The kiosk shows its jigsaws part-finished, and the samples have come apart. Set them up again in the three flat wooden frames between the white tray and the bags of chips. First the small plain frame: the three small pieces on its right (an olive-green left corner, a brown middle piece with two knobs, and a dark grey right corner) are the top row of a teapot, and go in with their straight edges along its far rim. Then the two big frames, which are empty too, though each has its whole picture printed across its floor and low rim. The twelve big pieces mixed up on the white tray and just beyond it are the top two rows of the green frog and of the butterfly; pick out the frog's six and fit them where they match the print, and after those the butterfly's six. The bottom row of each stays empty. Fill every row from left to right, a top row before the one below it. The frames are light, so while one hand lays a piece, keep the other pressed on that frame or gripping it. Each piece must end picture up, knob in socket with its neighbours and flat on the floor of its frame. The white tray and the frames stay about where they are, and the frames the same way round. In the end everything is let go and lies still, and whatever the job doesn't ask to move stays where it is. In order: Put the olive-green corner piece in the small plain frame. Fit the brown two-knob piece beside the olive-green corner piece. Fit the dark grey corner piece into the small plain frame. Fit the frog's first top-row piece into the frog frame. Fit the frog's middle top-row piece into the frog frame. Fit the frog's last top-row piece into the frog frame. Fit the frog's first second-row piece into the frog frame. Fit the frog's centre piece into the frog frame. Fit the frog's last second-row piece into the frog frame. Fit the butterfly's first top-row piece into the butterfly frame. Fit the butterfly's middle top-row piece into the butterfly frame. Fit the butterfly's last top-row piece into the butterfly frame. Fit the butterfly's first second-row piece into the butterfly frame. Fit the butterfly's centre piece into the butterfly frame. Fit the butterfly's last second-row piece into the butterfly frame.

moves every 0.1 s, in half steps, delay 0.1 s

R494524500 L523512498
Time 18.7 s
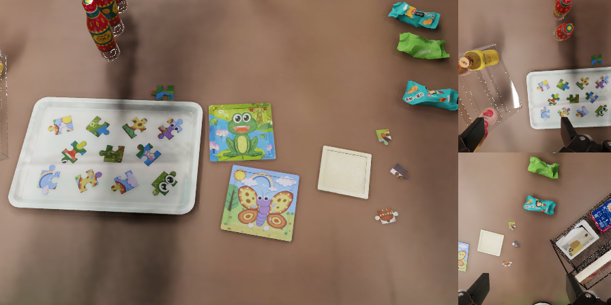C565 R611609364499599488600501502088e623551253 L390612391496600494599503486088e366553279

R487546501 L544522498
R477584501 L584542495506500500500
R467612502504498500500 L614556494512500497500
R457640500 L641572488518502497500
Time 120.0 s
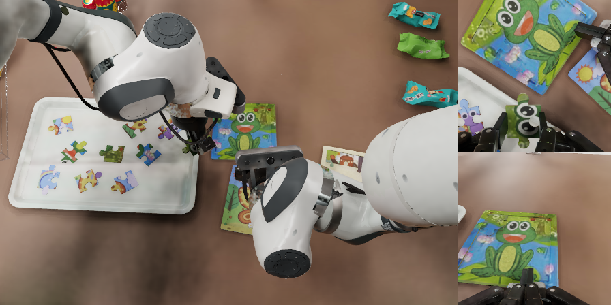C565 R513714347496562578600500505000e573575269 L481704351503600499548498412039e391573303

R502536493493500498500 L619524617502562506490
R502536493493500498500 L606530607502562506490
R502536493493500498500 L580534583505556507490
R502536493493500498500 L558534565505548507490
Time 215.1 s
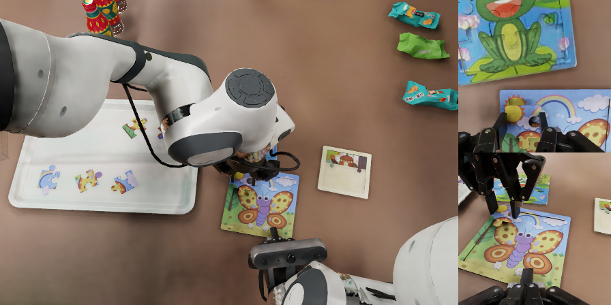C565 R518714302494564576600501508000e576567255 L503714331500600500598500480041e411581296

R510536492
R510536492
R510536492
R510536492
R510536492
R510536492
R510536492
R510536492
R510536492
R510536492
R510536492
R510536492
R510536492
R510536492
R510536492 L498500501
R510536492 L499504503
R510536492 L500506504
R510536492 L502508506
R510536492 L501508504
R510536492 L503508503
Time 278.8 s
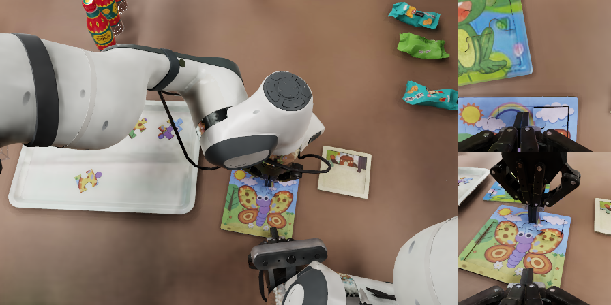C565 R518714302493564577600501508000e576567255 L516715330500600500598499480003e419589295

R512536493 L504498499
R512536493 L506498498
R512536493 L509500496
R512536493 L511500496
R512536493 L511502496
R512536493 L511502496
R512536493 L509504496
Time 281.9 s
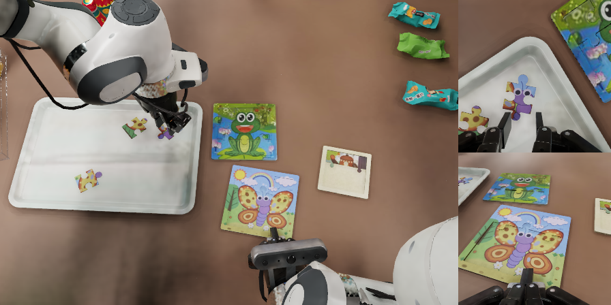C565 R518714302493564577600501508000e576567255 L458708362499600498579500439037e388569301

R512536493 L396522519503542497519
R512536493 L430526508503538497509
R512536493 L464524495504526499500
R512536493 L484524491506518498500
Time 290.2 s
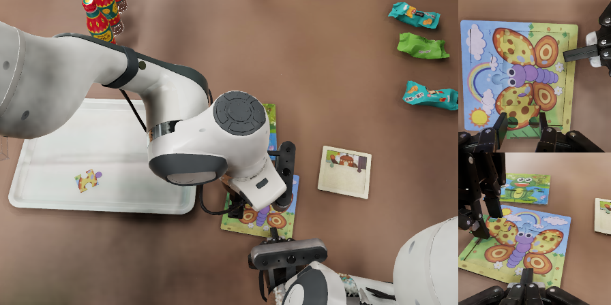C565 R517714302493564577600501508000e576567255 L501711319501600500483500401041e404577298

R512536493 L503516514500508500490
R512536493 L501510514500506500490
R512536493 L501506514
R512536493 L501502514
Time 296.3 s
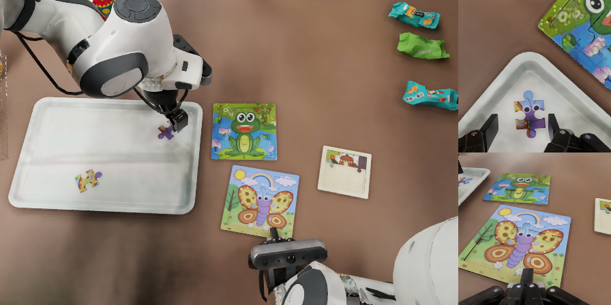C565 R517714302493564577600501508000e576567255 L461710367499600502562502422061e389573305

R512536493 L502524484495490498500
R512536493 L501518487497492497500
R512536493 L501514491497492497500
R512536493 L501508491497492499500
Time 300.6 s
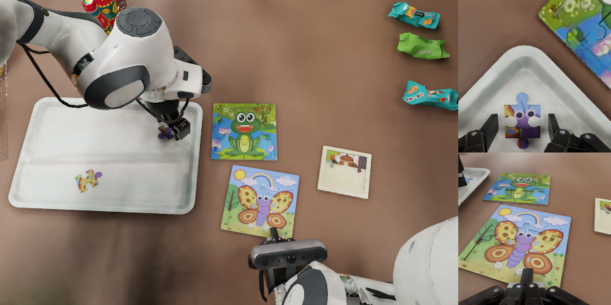C565 R517714302493564577600501508000e576567255 L462717365500600500566499425061e391576307

R512536493
R512536493 L499500498500500500460
R512536493 L499500498500500500460
R512536493 L499500498500500500460
R512536493 L500502496500500500460
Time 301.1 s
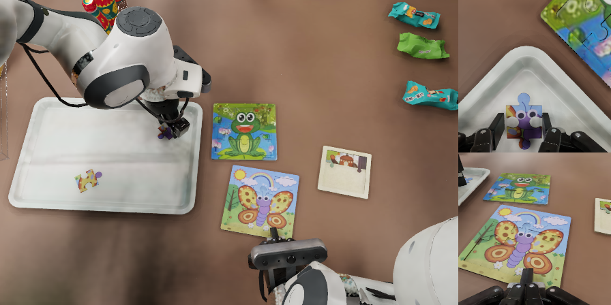C565 R517714302493564577600501508000e576567255 L461717366500600500566500425044e391576307

R512536493 L503504492497502499460
R512536493 L502504493497502499460
R512536493 L502504493497502499460
R512536493 L502504493
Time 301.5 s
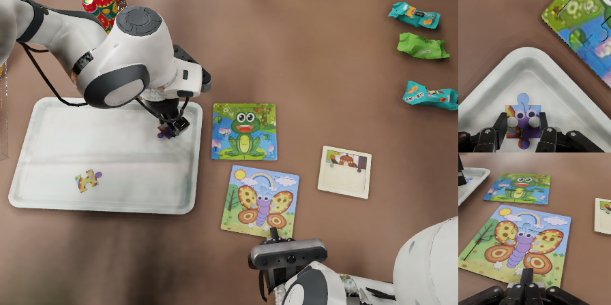C565 R517714302493564577600501508000e576567255 L461717366500600500566500425041e391575307

R512536493 L502504493
R512536493 L502504493
R512536493 L502504493
R512536493 L502504493
R512536493 L511482485
R512536493 L520462475
R512536493 L547446449500490500490
R512536493 L564432432500478500490
R512536493 L588428406501464502490
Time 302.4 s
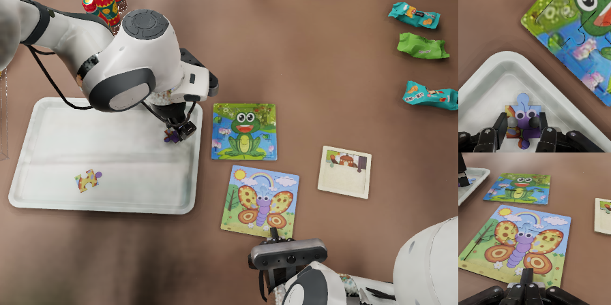C565 R517714302493564577600501508000e576567255 L467715361502600499566498425041e392575306

R512536493 L606428386500456504490
R512536493 L618440374500452504490
R512536493 L625452374500450504490
R512536493 L623468381501448502490
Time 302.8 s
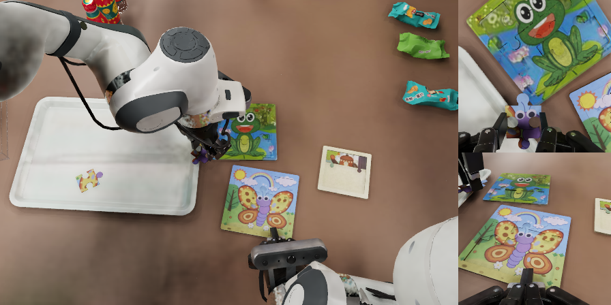C565 R517714302493564577600501508000e576567255 L487708341501600499581498441041e400573298

R512536493 L620480389501446502490
R512536493 L606498409501446502490
R512536493 L596510426499446503490
R512536493 L570520455499452503490
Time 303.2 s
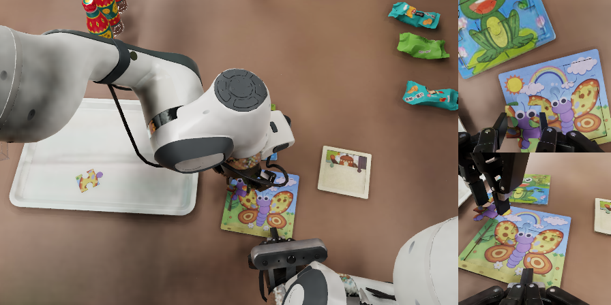C565 R517714302493564577600501508000e576567255 L502706323502600500591499459041e407574292

R512536493 L551526478499458503490
R512536493 L530524501499470503490
R512536493 L516520513501480502490
R512536493 L509514518500488500490
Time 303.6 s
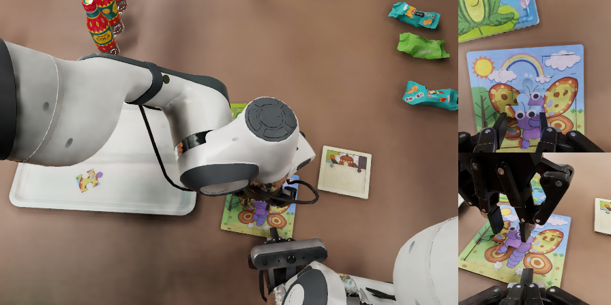C565 R517714302493564577600501508000e576567255 L510712316501600500597499476041e414580290

R512536493 L507508519500490500490
R512536493 L507502517502492499490
R512536493 L508498516502494499490
R512536493 L510492513
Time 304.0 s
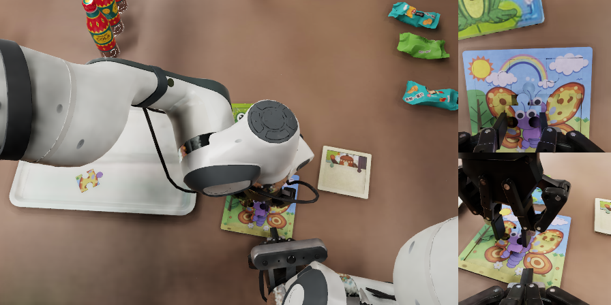C565 R517714302493564577600501508000e576567255 L509715317500600499597500477041e416581291

R512536493 L510490513
R512536493 L510488513
R512536493 L508486514
R512536493 L508486516503496497490
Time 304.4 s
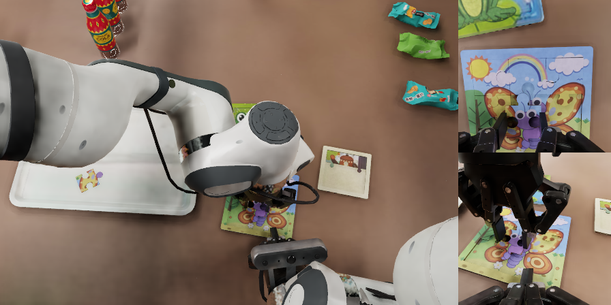C565 R517714302493564577600501508000e576567255 L510715317500600499597500478041e416582291

R512536493 L507488512
R512536493 L505490507
R512536493 L501492502
R512536493 L499494498
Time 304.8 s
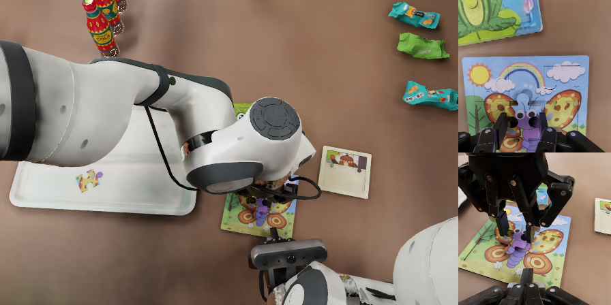C565 R517714302493564577600501508000e576567255 L511715319500600500598500479041e416582291

R512536493 L497496499
R512536493 L496496500
R512536493 L496496500
R512536493 L495496498
R512536493 L495498498
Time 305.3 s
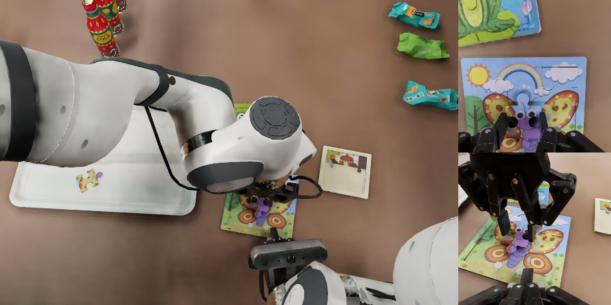C565 R517714302493564577600501508000e576567255 L511714319501600500598499479041e416582291

R512536493 L492500497
R512536493 L494500496
R512536493 L495500498
R512536493
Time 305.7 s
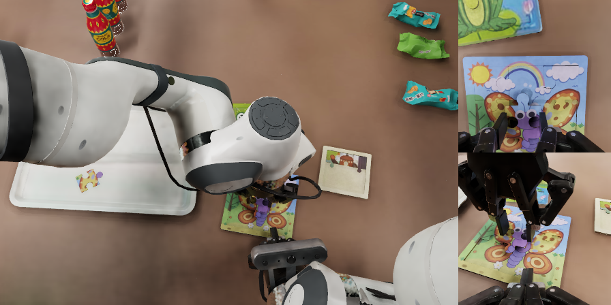C565 R517714302493564577600501508000e576567255 L511714318501600500598499479041e416581290

R512536493
R512536493
R512536493
R512536493
R512536493 L503504501
R512536493 L505506502
R512536493 L506508504
R512536493 L508510503
R512536493 L510510503
R512536493 L510512503
R512536493 L512512502
R512536493 L512512502
R512536493 L512512502
R512536493 L512512502
R512536493 L512512502
R512536493 L512512502
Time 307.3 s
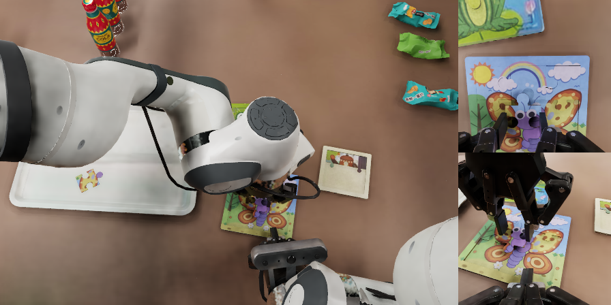C565 R517714302493564577600501508000e576567255 L510714319501600500598499479041e416581290

R512536493 L512510504
R512536493 L510506505
R512536493 L508504503
R512536493 L503500503
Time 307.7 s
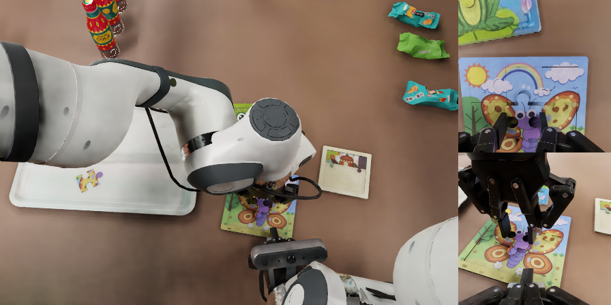C565 R517714302493564577600501508000e576567255 L512716319501600500598499479041e417583291

R512536493
R512536493 L496496501
R512536493 L496496500
R512536493 L494498500
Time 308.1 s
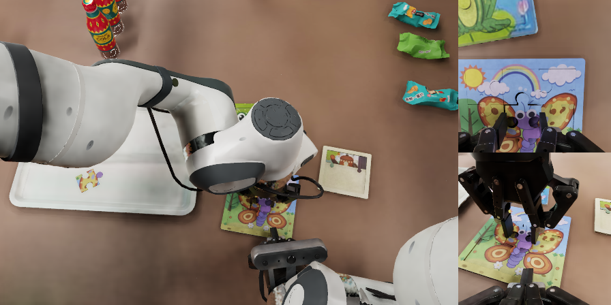C565 R517714302493564577600501508000e576567255 L512716319501600500598499479041e417583291

R512536493 L494498500
R512536493 L494498500
R512536493 L496498500
R512536493 L496498500
R512536493 L496498500
R512536493 L496498500
R512536493 L496498500
R512536493 L496498500
R512536493 L496498500
R512536493 L496496500
R512536493 L496496501
R512536493 L498496501
R512536493 L498496501
R512536493
R512536493
R512536493
R512536493
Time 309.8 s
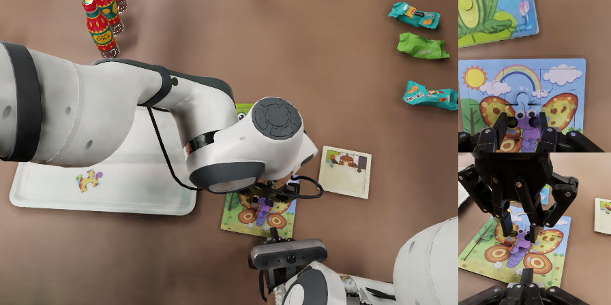C565 R517714302493564577600501508000e576567255 L512715319501600500598499479041e417583291

R512536493
R512536493
R512536493
R512536493
R512536493
R512536493 L500500500500500500514
R512536493 L500500500500500500507
R512536493 L500502500500500500507
R512536493
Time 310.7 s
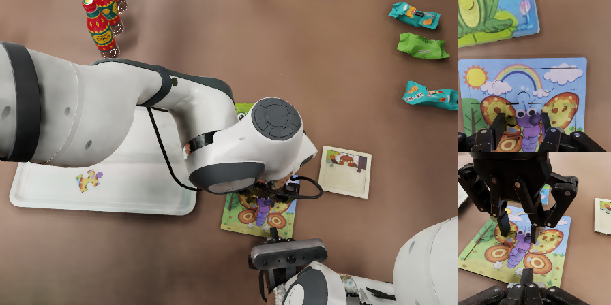C565 R517714302493564577600501508000e576567255 L512715319501600500598499479047e417583291

R512536493
R512536493
R512536493
R512536493
R512536493
R512536493
R512536493 L500496500
R512536493 L500492500
R512536493 L495472498
R512536493 L490454497
R512536493 L464446486
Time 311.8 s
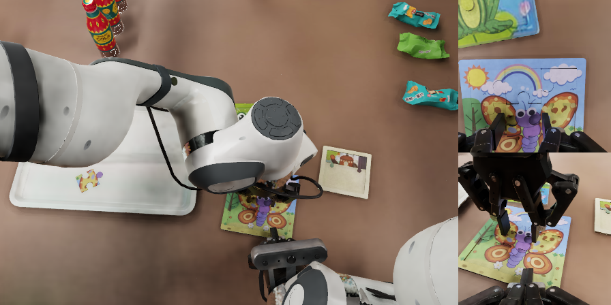C565 R517714302493564577600501508000e576567255 L512714319501600501598499479047e416581290

R512536493 L441446476
R512536493 L437472471496498501460
R512536493 L444494473496496501460
R512536493 L466514479496496500460
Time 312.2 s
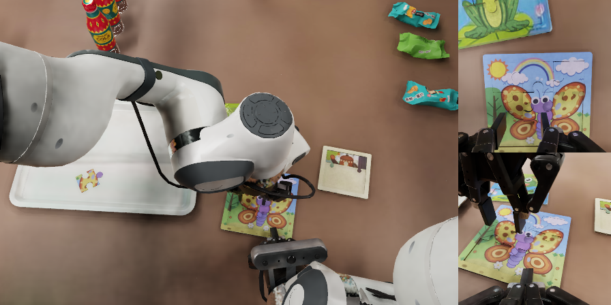C565 R517714302493564577600501508000e576567255 L506708318499600502598501478039e412576288

R512536493 L485524484496496495469
R512536493 L500526489496496495479
R512536493 L506524493496496495490
R512536493 L511520496498496494500
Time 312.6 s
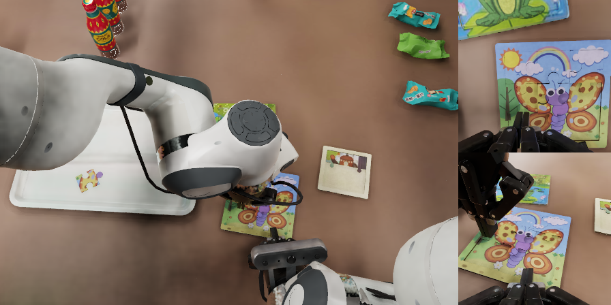C565 R517714302493564577600501508000e576567255 L501711316498600501597502478002e411575288

R512536493 L514518499498496494500
R512536493 L514520499498496494500
R512536493 L515520500498496494500
R512536493 L515522500498496494497
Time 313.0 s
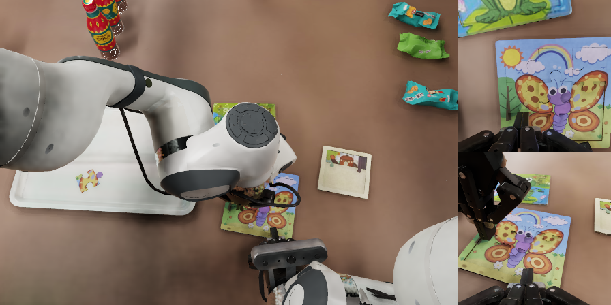C565 R517714302493564577600501508000e576567255 L501712315498600501597502478003e411575288

R512536493 L515522500498496494497
R512536493 L515522500498496494498
R512536493 L515522500498496494500
R512536493 L518520502498496494500
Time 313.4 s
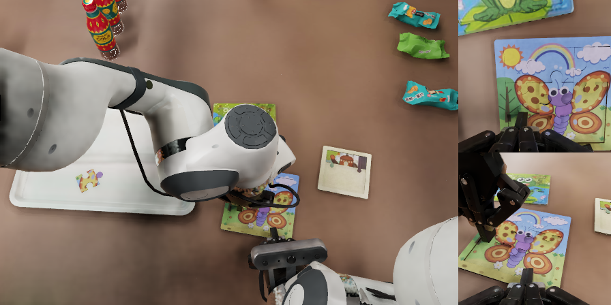C565 R517714302493564577600501508000e576567255 L501713315498600501598502478000e411575288

R512536493 L518518502498496494500
R512536493 L518514502499496496500
R512536493 L518512502499496496500
R512536493 L518512502499496496500
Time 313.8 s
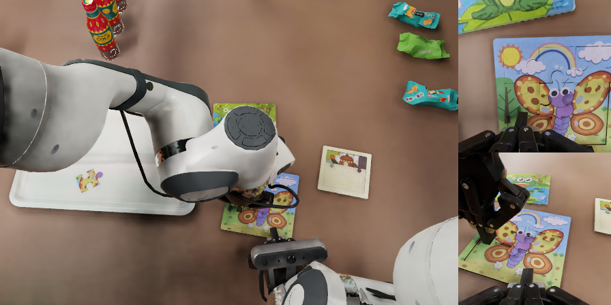C565 R517714302493564577600501508000e576567255 L500714315498600500598502478000e412576288

R512536493 L518512502500496496500
R512536493 L516510502499496496500
R512536493 L514508503
R512536493 L510506503
R512536493 L507502502
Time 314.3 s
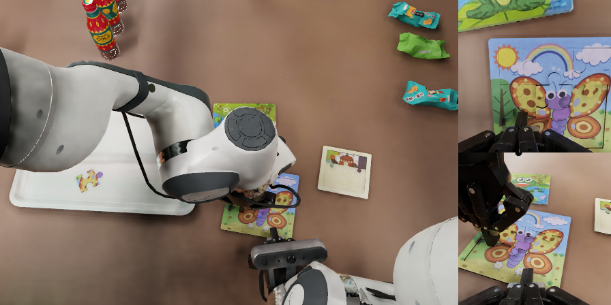C565 R517714302493564577600501508000e576567255 L502715315500600500598500479000e412577289

R512536493
R512536493
R512536493
R512536493
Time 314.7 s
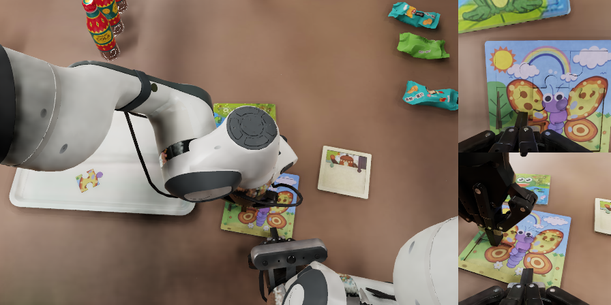C565 R517714302493564577600501508000e576567255 L503716316500600500598500480000e413577289

R512536493
R512536493
R512536493
R512536493
R512536493
R512536493
R512536493
R512536493
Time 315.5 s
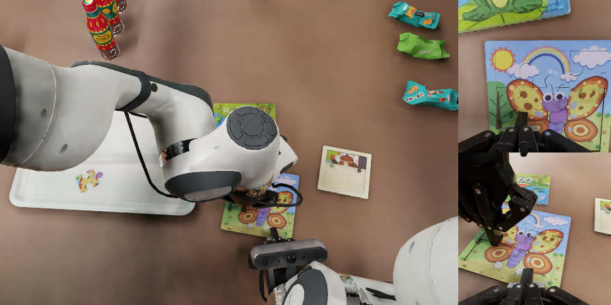C565 R517714302493564577600501508000e576567255 L503716316500600500598500480000e413577289

R512536493
R512536493
R512536493
R512536493
R512536493
R512536493
R512536493
R512536493
R512536493
R512536493
R512536493
R512536493
R512536493
R512536493
R512536493
R512536493
R512536493
R512536493
R512536493
R512536493
R512536493
R512536493 L502498499
R512536493 L504498500
R512536493 L508498499
R512536493 L511498500
R512536493 L511498500
R512536493 L509498501
R512536493 L510498503
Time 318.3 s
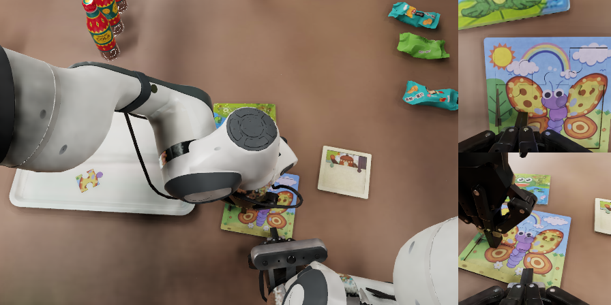C565 R517714302493564577600501508000e576567255 L503715315500600500598500480000e413577289

R512536493 L508498503
R512536493 L508498503
R512536493 L508498503
R512536493 L507500502
R512536493 L504502500
R512536493 L504504499
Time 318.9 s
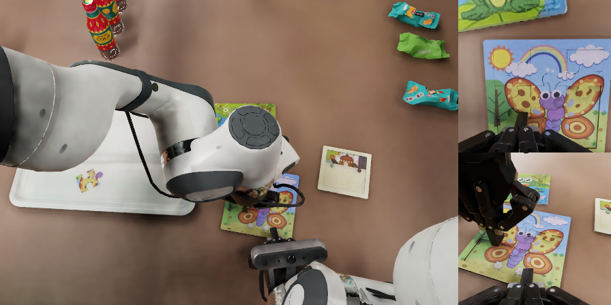C565 R517714302493564577600501508000e576567255 L504715315500600500598500480000e413577289

R512536493 L502506499
R512536493 L501506502
R512536493 L501506502
R512536493 L501506504
R512536493 L501504504
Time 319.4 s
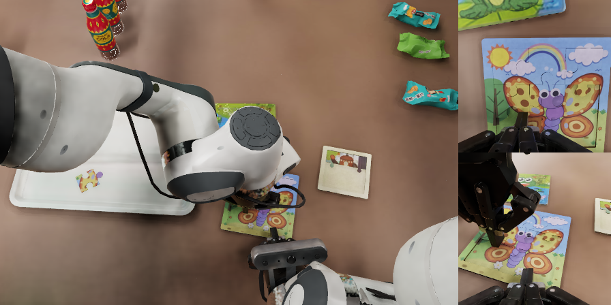C565 R517714302493564577600501508000e576567255 L504715315500600500598500480000e413577289

R512536493 L501502504
R512536493
R512536493
R512536493
